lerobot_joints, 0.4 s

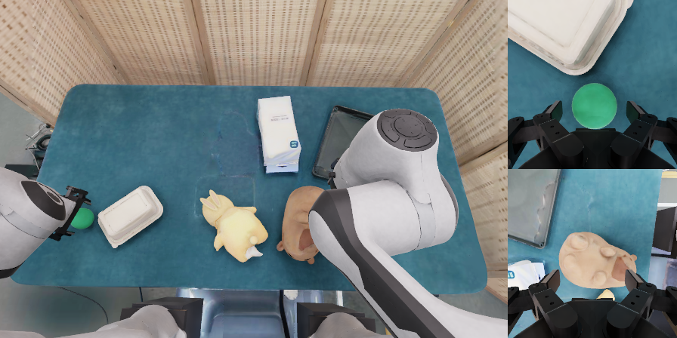R joints 18 -35 -9 -164 -6 129 59, 318 -196 225, -1 0 -100, -100 -1 1, 85. L joints 10 11 27 -157 -20 165 117, 296 505 44, 0 0 -100, -96 30 0, 85. Camera 144 -21 842, 37 2 -93, 3 -100 -1
{"right_j1.pos": 17.5, "right_j2.pos": -35.3, "right_j3.pos": -8.7, "right_j4.pos": -164.2, "right_j5.pos": -6.3, "right_j6.pos": 128.8, "right_j7.pos": 58.6, "right_grip.pos": 100, "left_j1.pos": 10.0, "left_j2.pos": 10.5, "left_j3.pos": 26.5, "left_j4.pos": -156.7, "left_j5.pos": -19.6, "left_j6.pos": 165.5, "left_j7.pos": 117.2, "left_grip.pos": 100}

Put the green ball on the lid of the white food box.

{"right_j1.pos": 17.5, "right_j2.pos": -35.3, "right_j3.pos": -8.7, "right_j4.pos": -164.2, "right_j5.pos": -6.3, "right_j6.pos": 128.8, "right_j7.pos": 58.6, "right_grip.pos": 100, "left_j1.pos": 11.4, "left_j2.pos": 12.3, "left_j3.pos": 24.4, "left_j4.pos": -156.2, "left_j5.pos": -22.5, "left_j6.pos": 166.5, "left_j7.pos": 119.2, "left_grip.pos": 48}
